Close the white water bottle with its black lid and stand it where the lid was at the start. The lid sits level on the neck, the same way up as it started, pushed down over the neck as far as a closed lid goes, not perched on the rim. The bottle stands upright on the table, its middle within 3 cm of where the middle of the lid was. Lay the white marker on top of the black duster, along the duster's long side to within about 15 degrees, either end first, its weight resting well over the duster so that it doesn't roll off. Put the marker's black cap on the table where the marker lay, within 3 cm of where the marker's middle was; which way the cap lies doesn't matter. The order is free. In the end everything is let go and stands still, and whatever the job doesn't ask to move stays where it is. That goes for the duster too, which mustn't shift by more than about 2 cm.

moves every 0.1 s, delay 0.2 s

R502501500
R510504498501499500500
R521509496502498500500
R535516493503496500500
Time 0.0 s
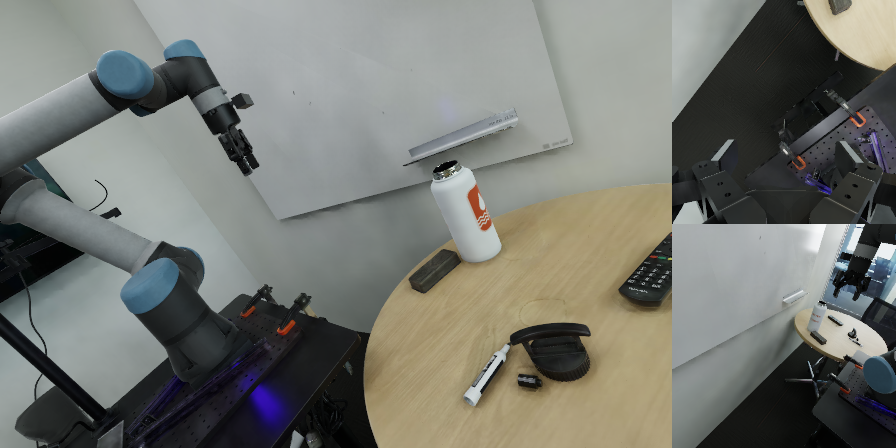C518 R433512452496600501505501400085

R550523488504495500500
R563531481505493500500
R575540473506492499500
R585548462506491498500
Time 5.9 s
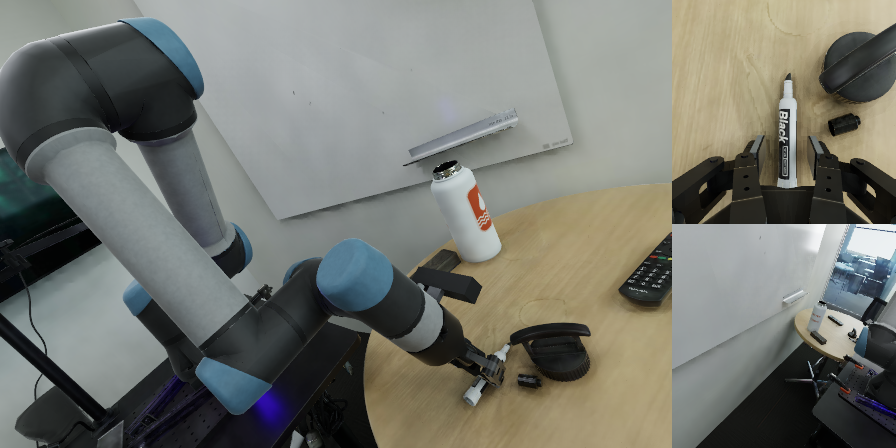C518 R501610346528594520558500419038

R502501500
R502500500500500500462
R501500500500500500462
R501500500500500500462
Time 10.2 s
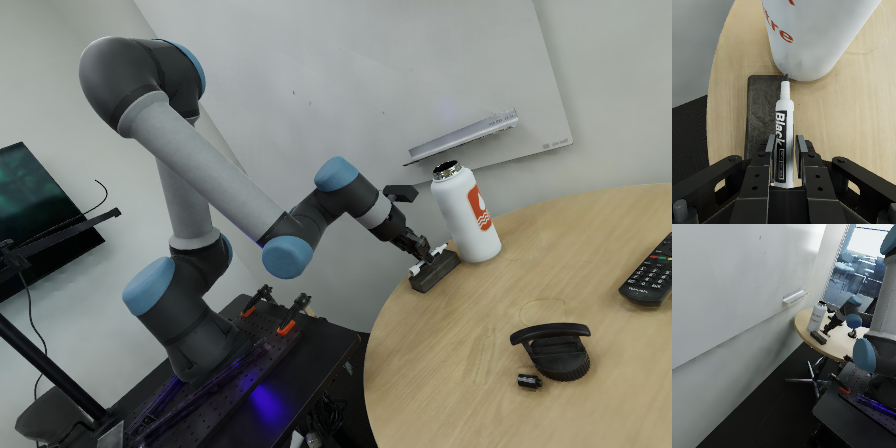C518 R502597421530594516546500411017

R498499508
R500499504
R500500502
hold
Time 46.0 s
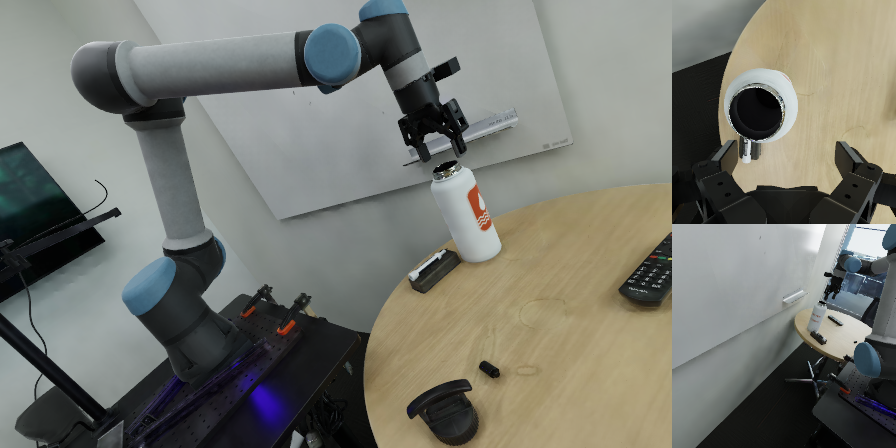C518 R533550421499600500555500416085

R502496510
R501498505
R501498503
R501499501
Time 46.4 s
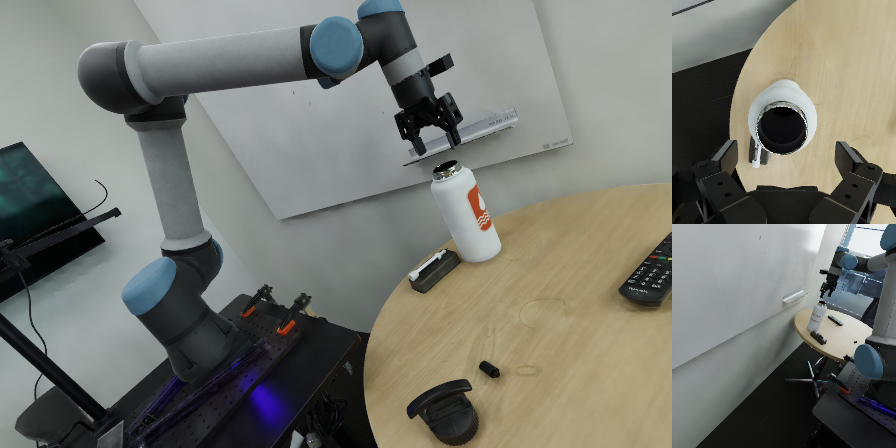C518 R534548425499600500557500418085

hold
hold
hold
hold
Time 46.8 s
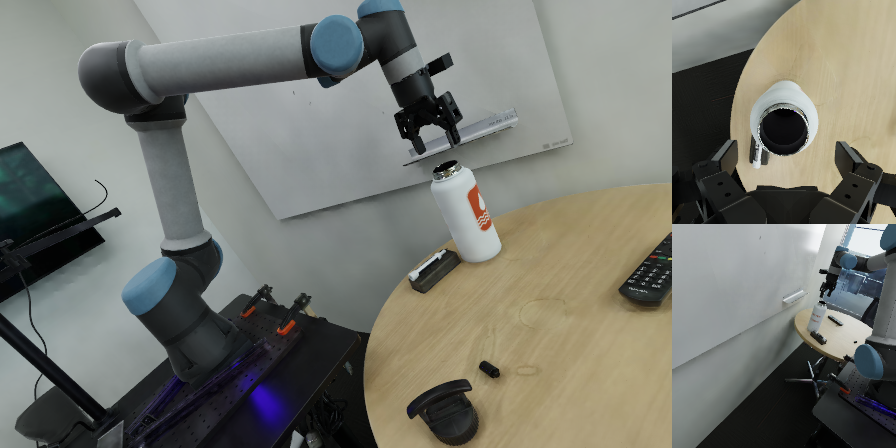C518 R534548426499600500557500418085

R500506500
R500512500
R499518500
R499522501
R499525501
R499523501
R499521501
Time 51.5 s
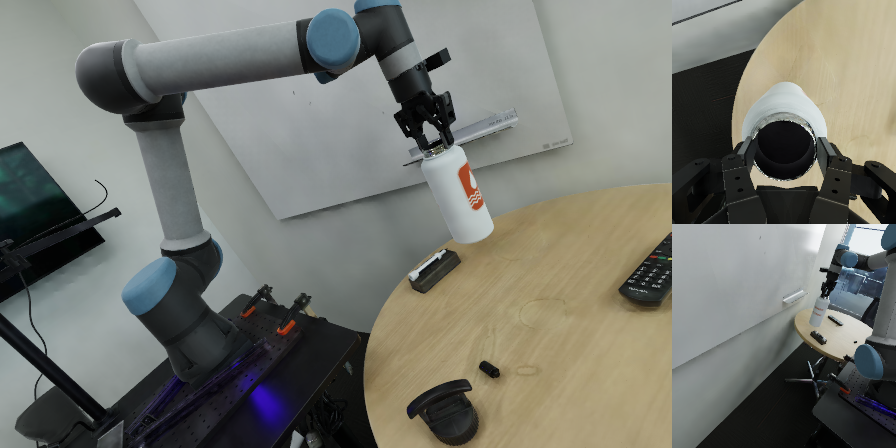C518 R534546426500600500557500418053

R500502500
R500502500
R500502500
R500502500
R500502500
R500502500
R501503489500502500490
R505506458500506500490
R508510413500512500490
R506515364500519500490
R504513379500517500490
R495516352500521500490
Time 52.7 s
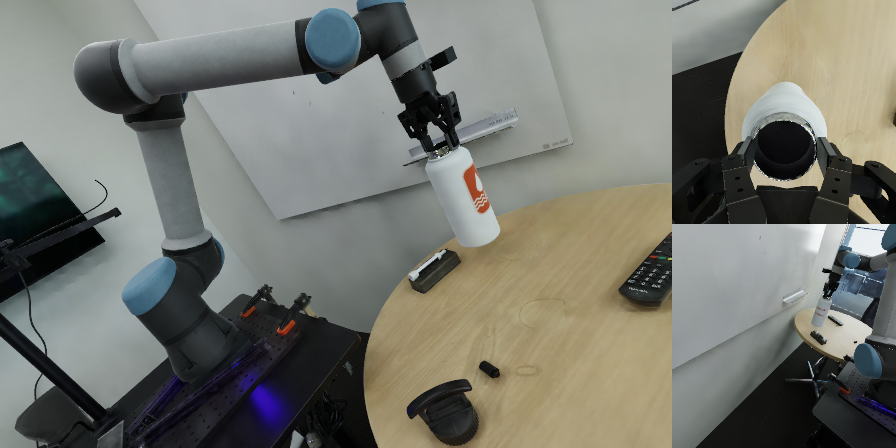C518 R536547414500600500552500414053

R493512388500516500490
R483515366500519501490
R485512398500514501490
R475513381500516501490
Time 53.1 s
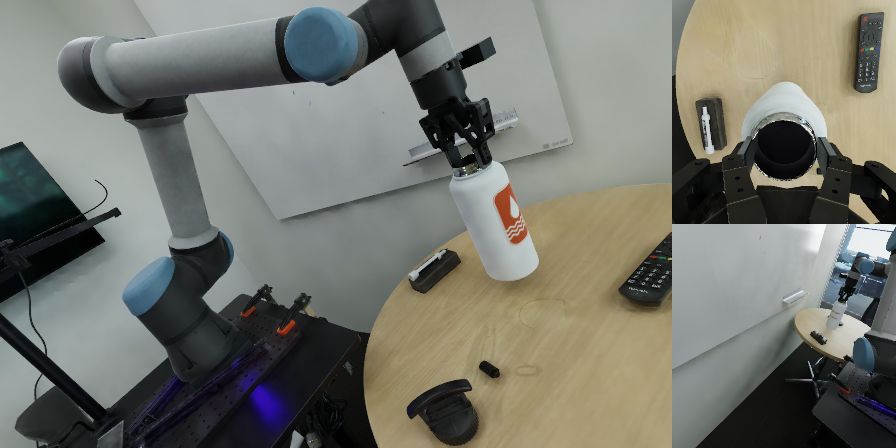C518 R535550379500600500536500407053

R469513381500516500490
R470512395500515500490
R476509422500511500490
R483506451500507500490
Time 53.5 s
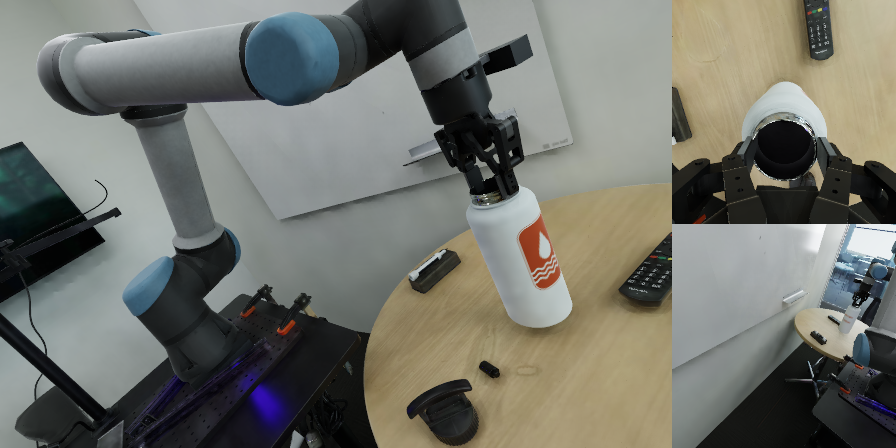C518 R530553352500600500524500403053

R490504473500504500490
R494503487
R497502493
R498502497
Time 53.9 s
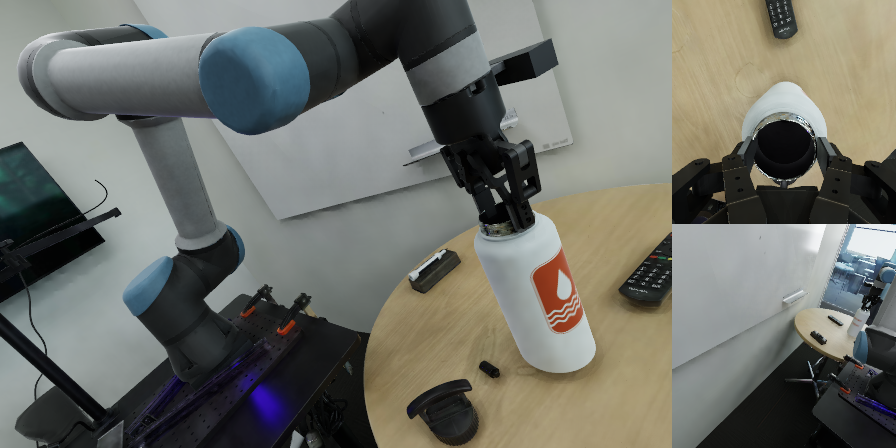C518 R527554343500600500520500402053

R499501498
hold
hold
hold
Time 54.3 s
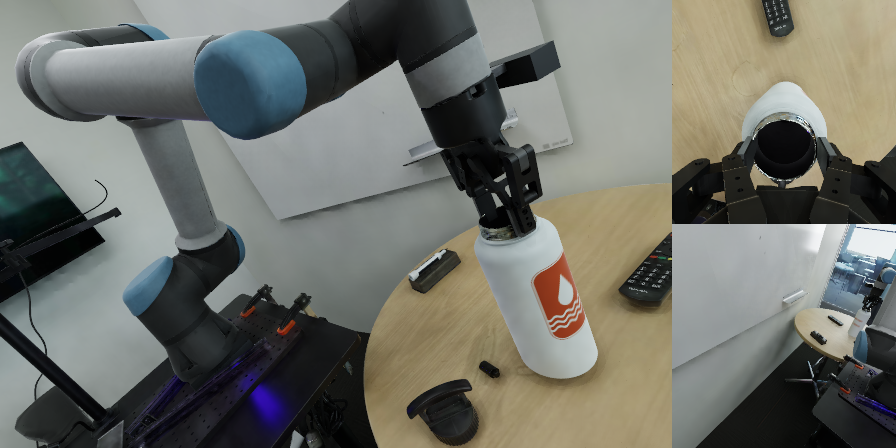C518 R527554342500600500519500402053

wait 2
R500504501
R500507501
R500511501
R500514501
R501513500
R501511500
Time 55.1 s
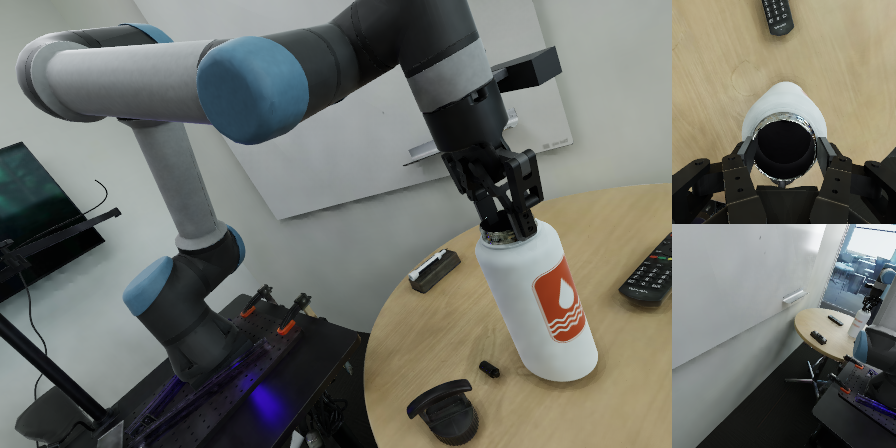C518 R526556342500600500519500402053

R501507500
R500505501
R500503501
hold
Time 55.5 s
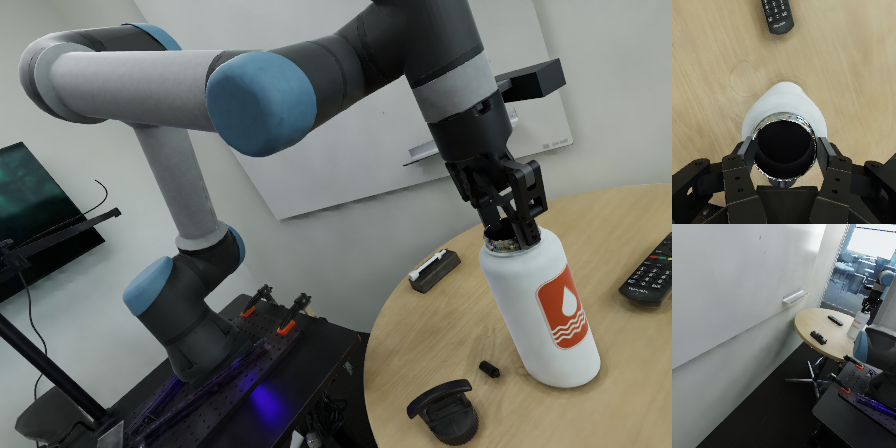C518 R527559342500600500519500402053

R500501501500500500532
R500500501500500500532
R500500501500500500532
R500500501500500500532
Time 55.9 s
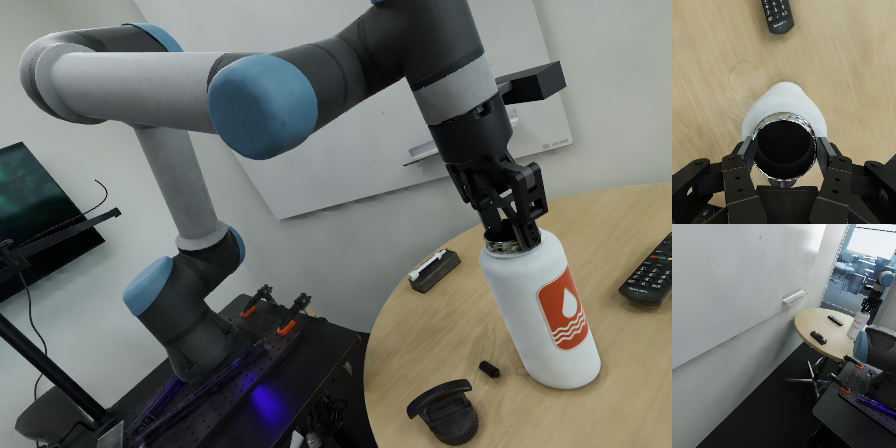C518 R527559342500600500519500402053

R500499501500500500531
R500499500500500500517
R500492500
R500486500
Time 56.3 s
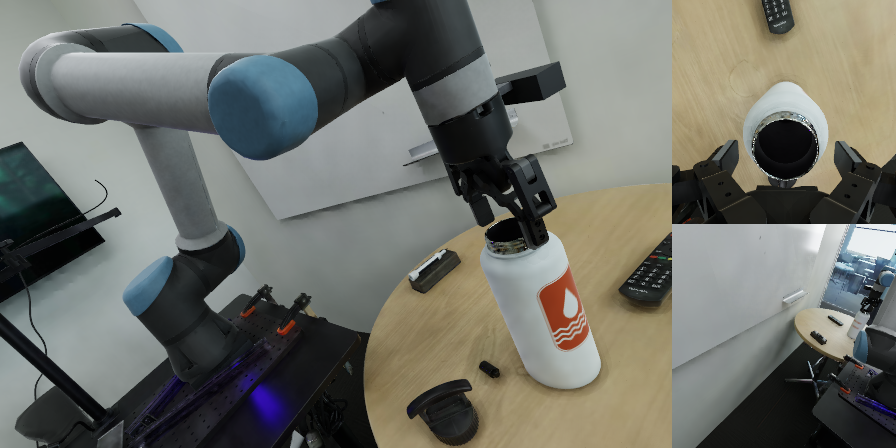C518 R527559342500600500519500402085

R500481500
R501475500
R501473500
R501471499
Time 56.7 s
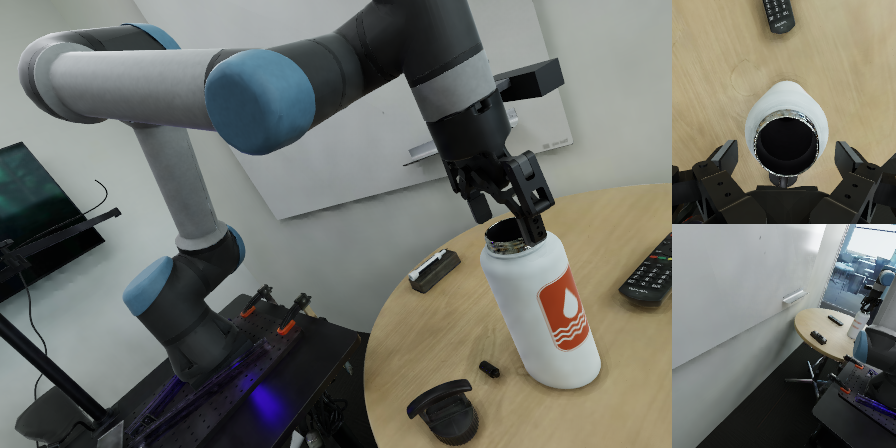C518 R526556343500600500519500402085

R501476499
R501475499
R501475499
R501473499
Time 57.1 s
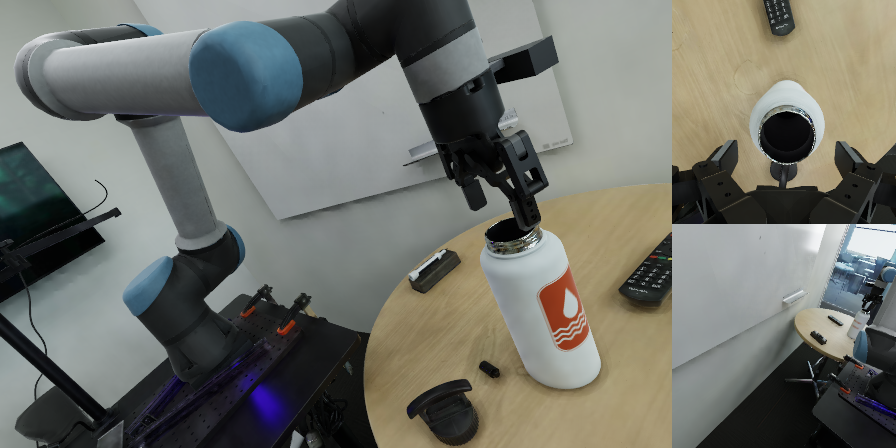C518 R526551343500600500519500402085

R501471499
R501470499
R501470499
R501475499
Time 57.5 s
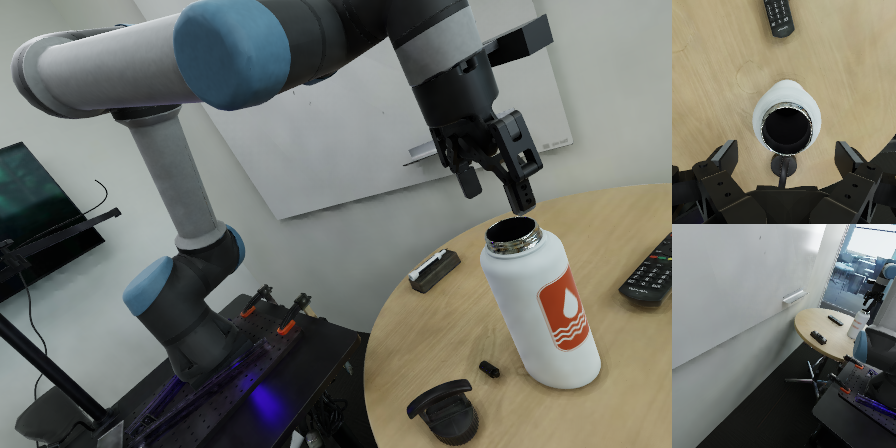C518 R526546343500600500519500402085

R501475499
R501474499
R501473499
R501471499
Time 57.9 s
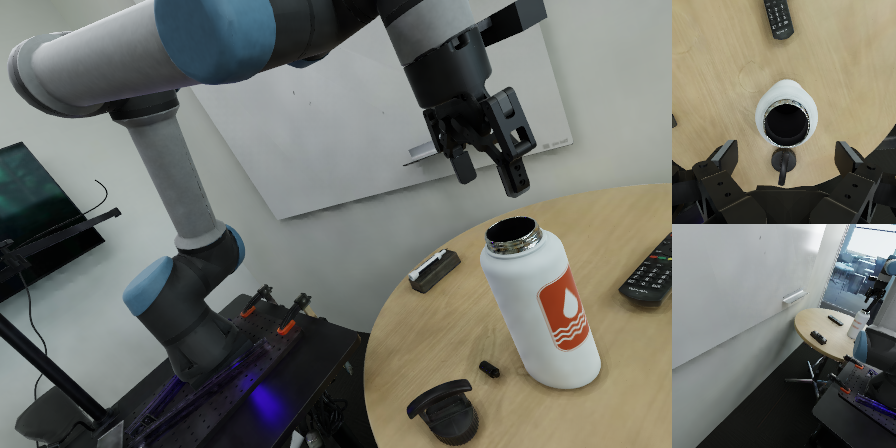C518 R526541343500600500519500402085

R501470499
R501470500
R500475500
R500481500
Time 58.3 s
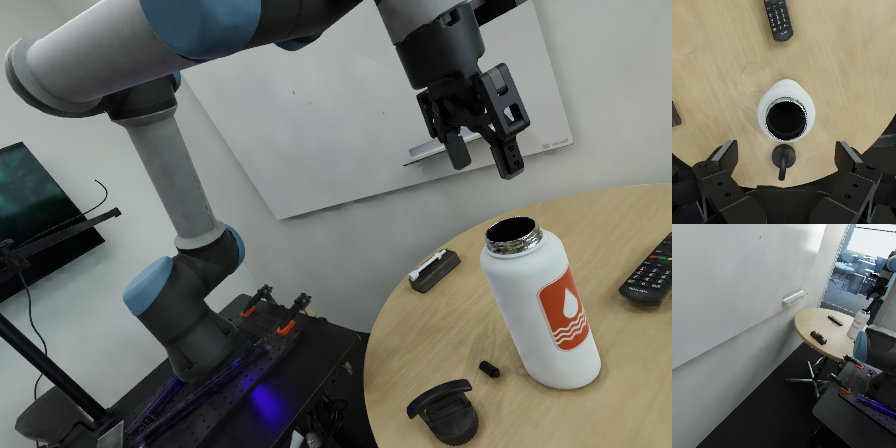C518 R527536343500600500519500402085

R500486500
R500490499
R501493499
R501494499
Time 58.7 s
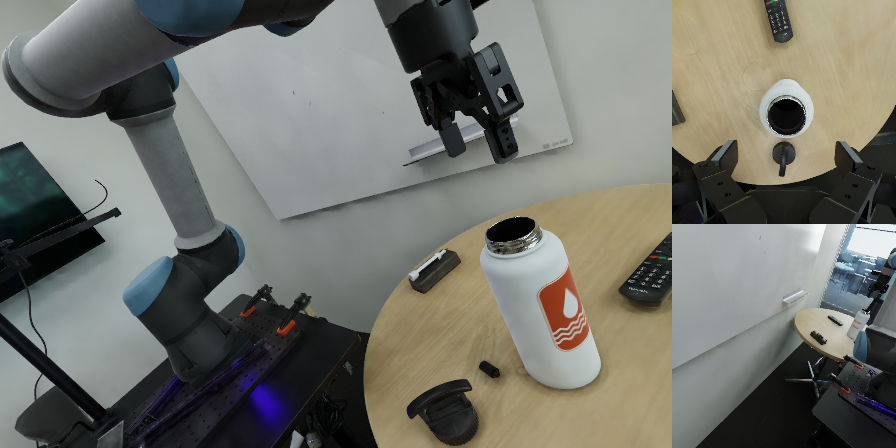C518 R526533343500600500519500402085

R501496499
R500498500
hold
hold
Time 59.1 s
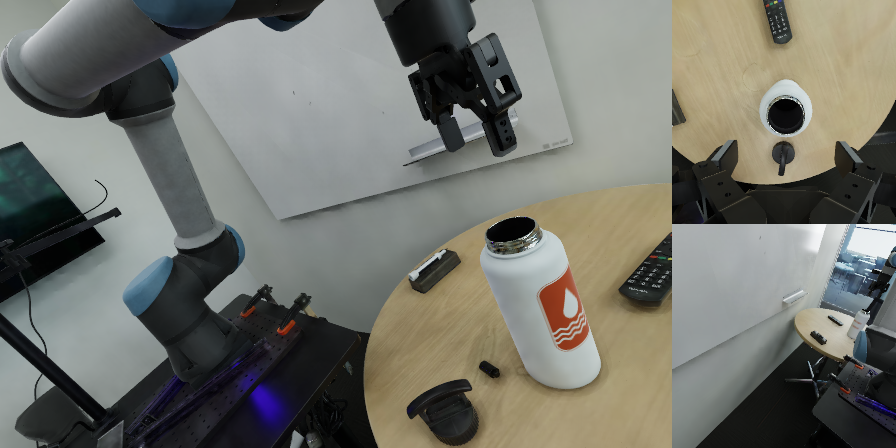C518 R527531342500600500519500402085

hold
R500502500
R500502500
R500502500
R500502500
R500502500
hold
R498507498
R492523492500501501500
R482545485500502501500
R469571477500504501500
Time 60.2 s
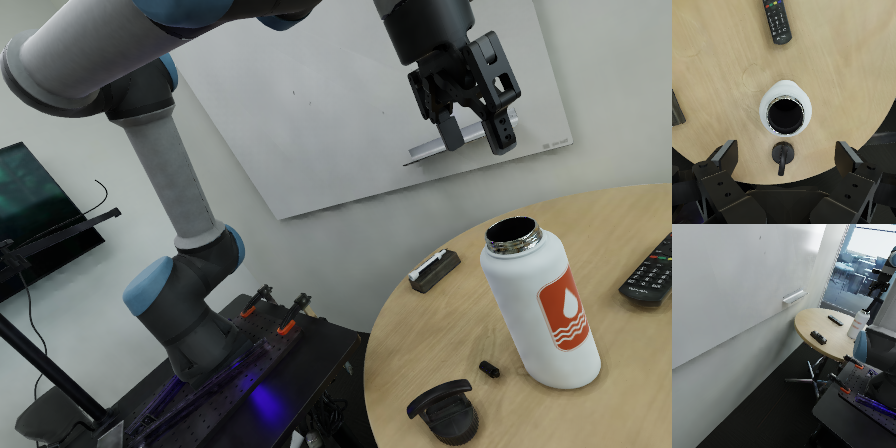C518 R526533342500600500519500402085

R454594473500505500500
R439610473500506500500
R448589480500505500500
R437593485501506500500
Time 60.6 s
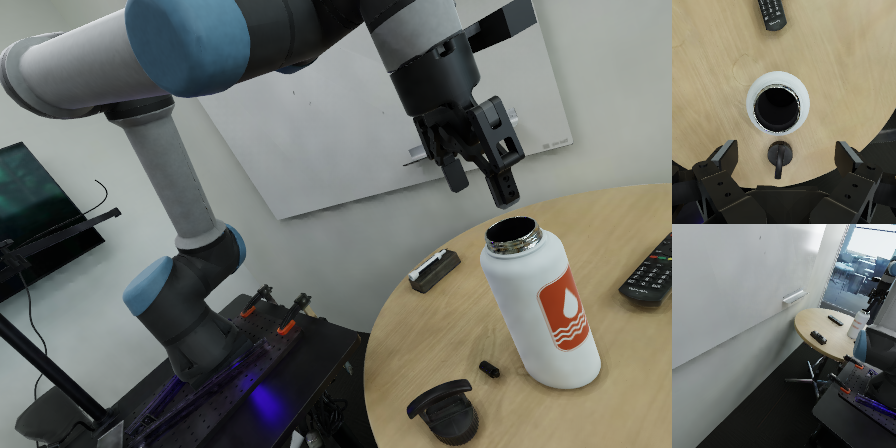C518 R517552336500600500516500401085

R429592492501506500500
R421593498501507500500
R418588504500507500500
R425574509500506500500
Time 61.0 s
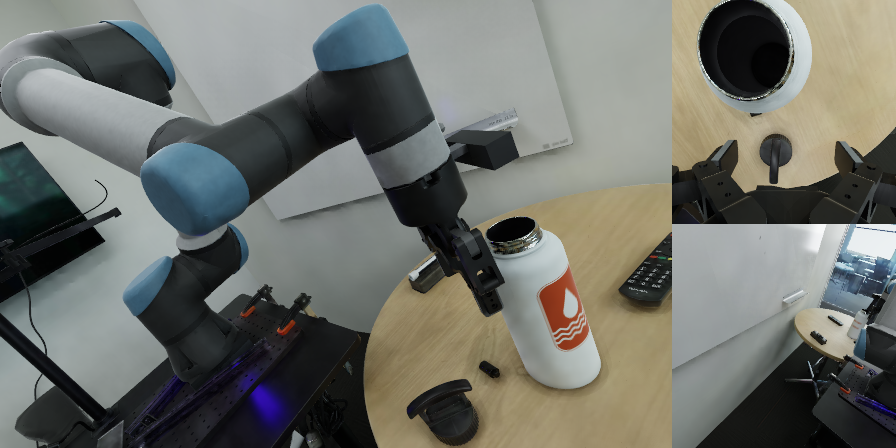C518 R504571333500600500511500401085

R440555510500504500500
R460536508
R476521505
R487511502
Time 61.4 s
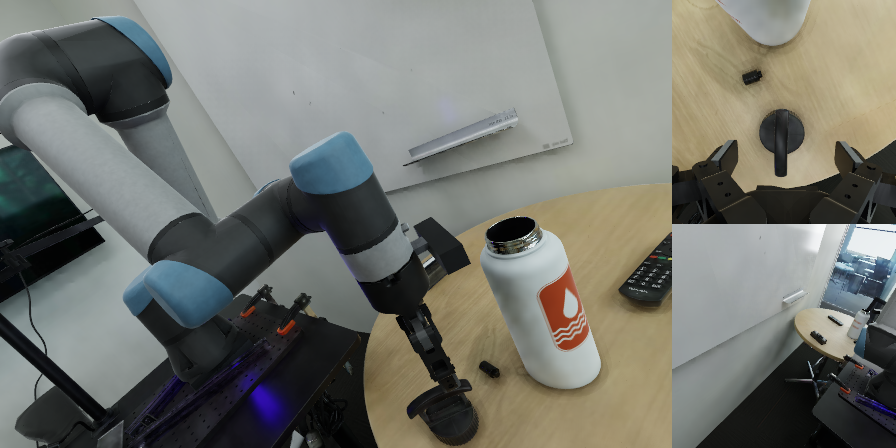C518 R486589335500600500507500400085

R494506500
R497503499
R498502499
hold
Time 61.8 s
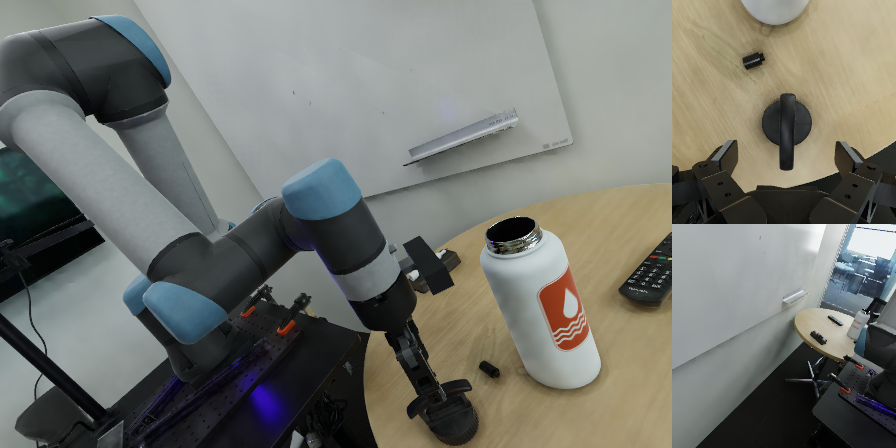C518 R484591336500600500506500400085

hold
hold
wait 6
R501505500500500500460
R501511500500501500460
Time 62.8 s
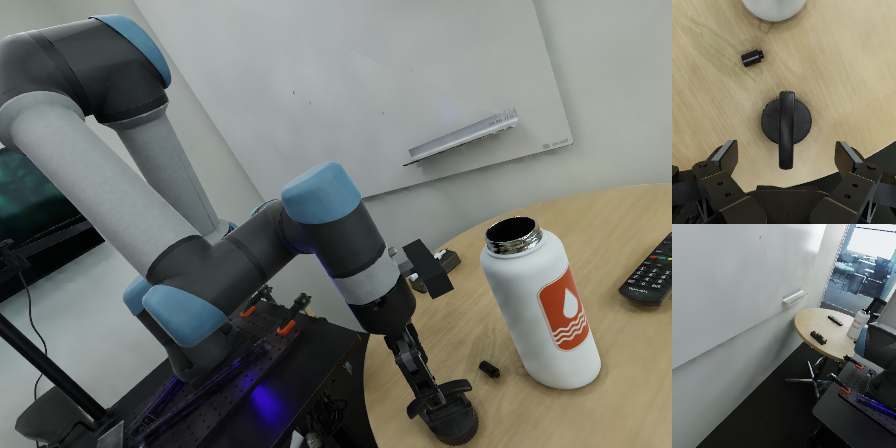C518 R484591336500600500506500400085

R501517500500501500460
R501520500
R500521501500500500464
R500520501500500500480
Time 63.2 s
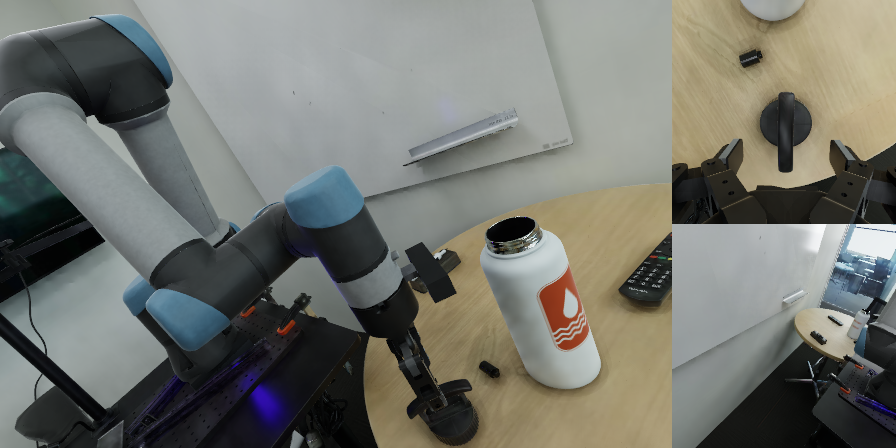C518 R484593335500600500506500400060

R499516502500500500495
R499514502500500500495
R499514502
R499512502
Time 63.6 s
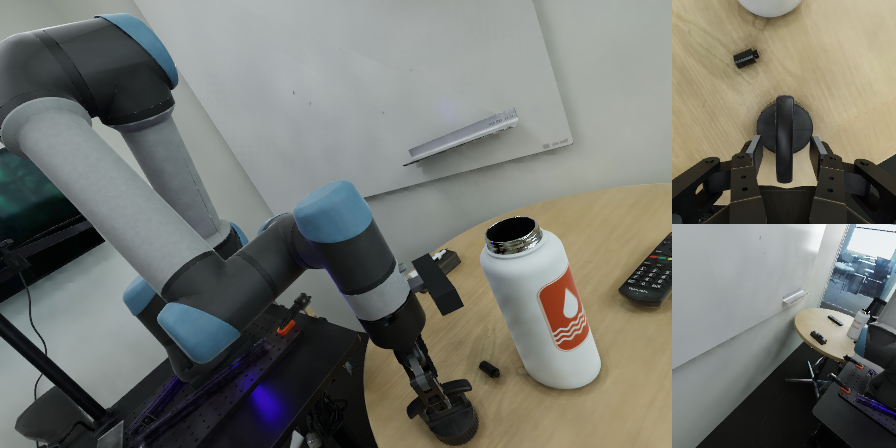C518 R484598335500600500506500400040

R499510502
R499509502
R499507502
R499505502
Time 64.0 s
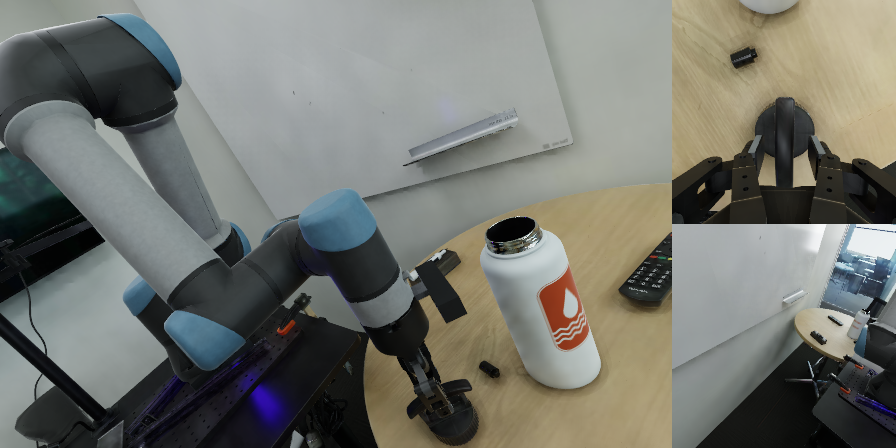C518 R484600335500600500505500400040

R499504502
R499503502
R499502502500500500460
R500501501500500500460
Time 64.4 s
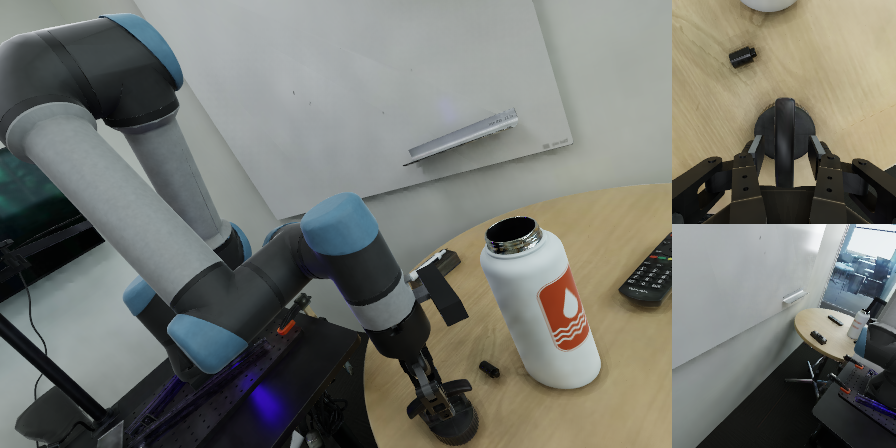C518 R484601335500600500506500400040

R500500501500500500460
hold
R500499500500500500469
R500499499500500500484
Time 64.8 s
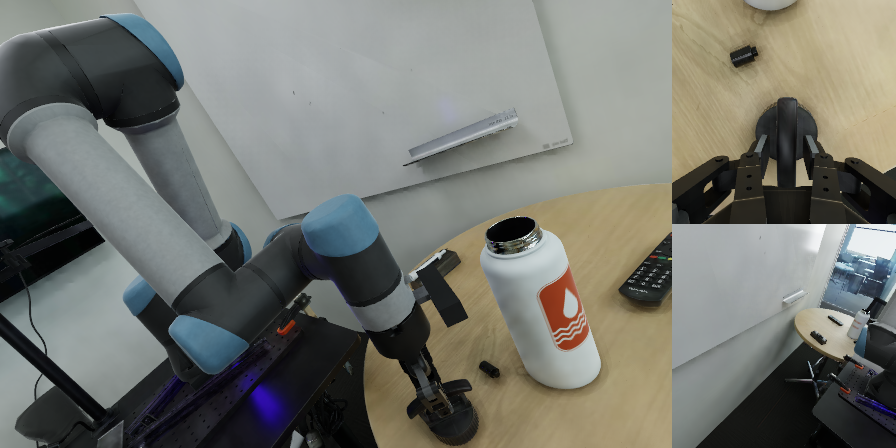C518 R484601336500600500506500400016

R500499499500500500484
R500499499500500500484
R500493499
R500487499
R500481499
R501477499
R501480498
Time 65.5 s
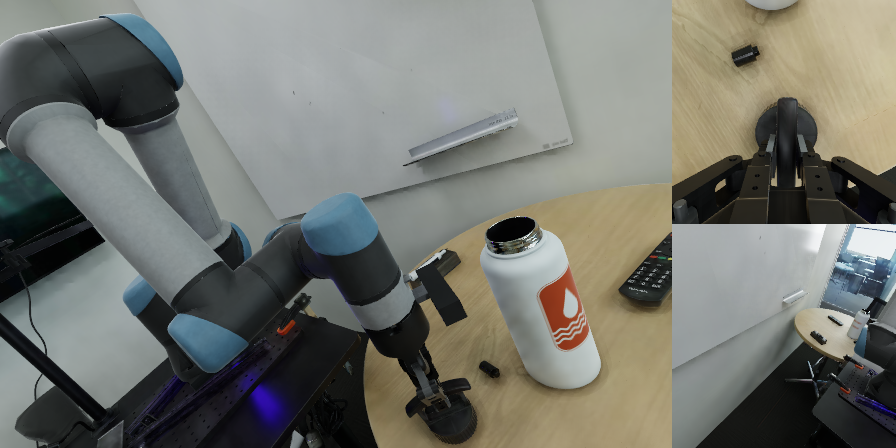C518 R483600336500600500506500400016

R501484498
R502489498
R502493498
R502495498
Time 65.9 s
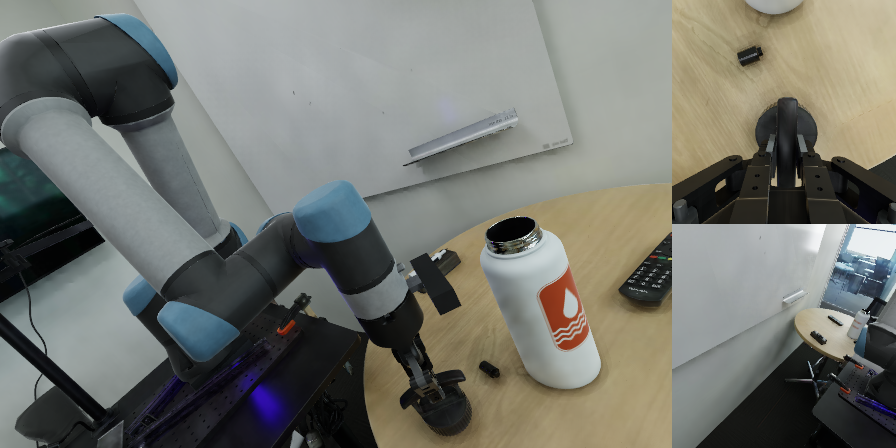C518 R483596336500600500506500400016

R502496498
R502497498
R501497498
R501498499
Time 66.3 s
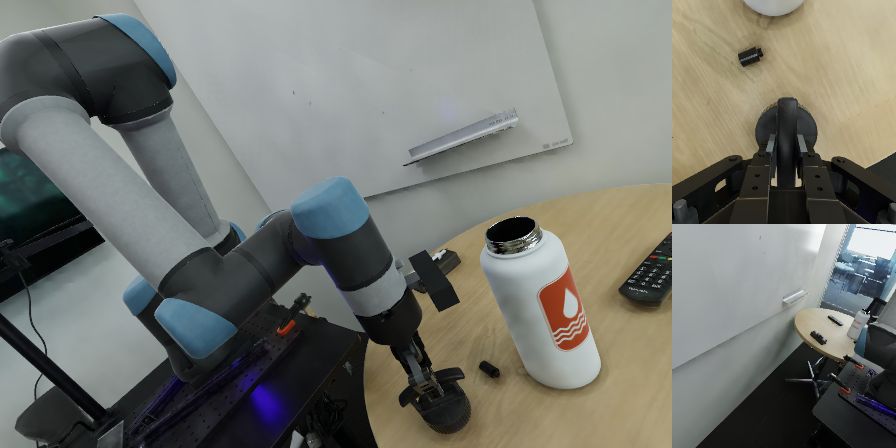C518 R484595336500600500506500400016

hold
hold
hold
hold
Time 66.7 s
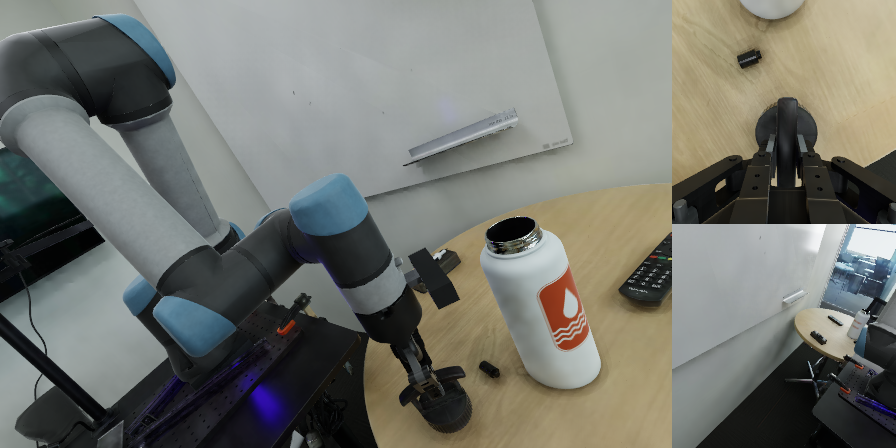C518 R484595336500600500506500400016

R505490499500499499490
R520461496501498496490
R538420494501496491490
R551376496502494487490
R544390498501494488490
R542369506501493486490
R529402507501495490490
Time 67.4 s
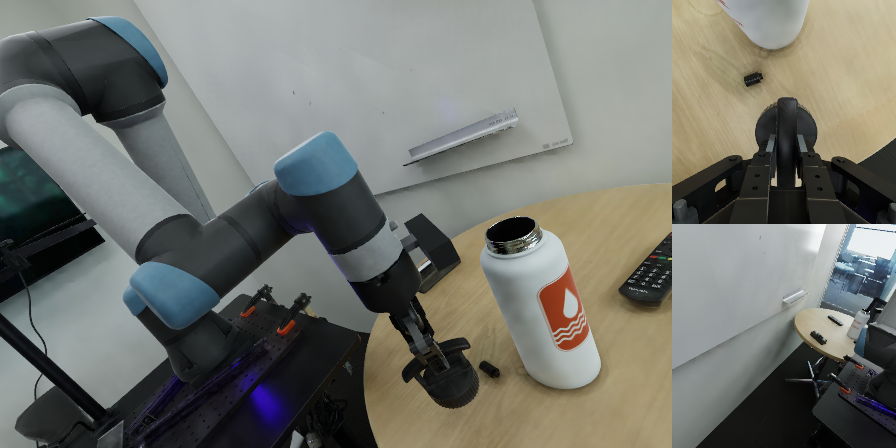C518 R494572334509600501509500400016

R525396513501495489490
R518410514501496491490
R513433512501497493490
R508456509501498496490
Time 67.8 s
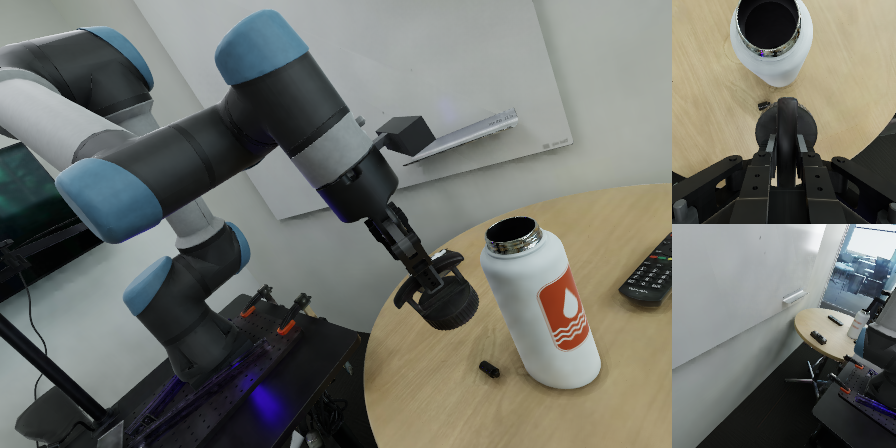C518 R500550336517599502513500401016

R504475506500498498490
R502488504
R501495502
R501498502
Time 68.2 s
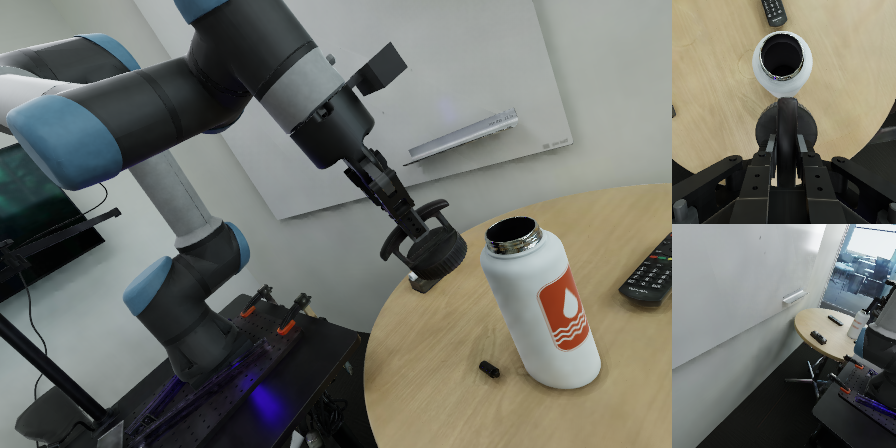C518 R502539338520598503515500401016

hold
hold
hold
hold
